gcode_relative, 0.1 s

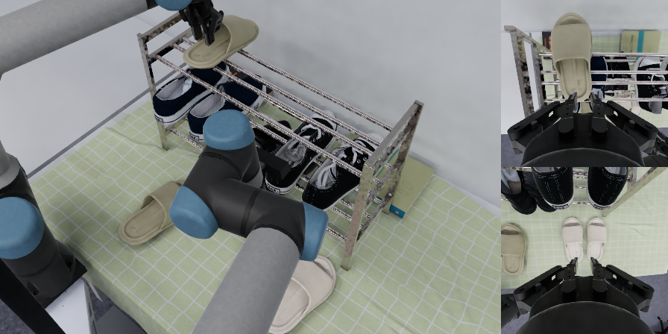R 303 -109 261, 10 -13 -99, 0 -99 13, 28. L 556 249 419, 9 -3 -100, -1 -100 3, 29. Camera -90 -412 1065, 49 40 -78, 63 -78 0

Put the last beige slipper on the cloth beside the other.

T1 G91 G1 X0.0 Y0.0 Z0.0 A0.0 B0.0 C0.0 S28.3
T2 G91 G1 X14.8 Y-2.1 Z11.3 A-1.0 B-1.4 C0.5 S29.6
